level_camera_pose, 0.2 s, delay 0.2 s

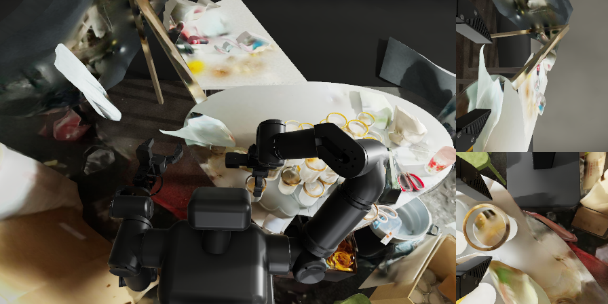R 124 993 480, 0 100 0, 4 0 100, 95. L -240 943 656, 17 26 95, 98 -1 -17, 108. Camera 1103, 1 85 53, 100 -1 0
R531748370500600500504500600095 L440736414517526595598499483108

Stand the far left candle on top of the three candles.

R531750370500600500504500600095
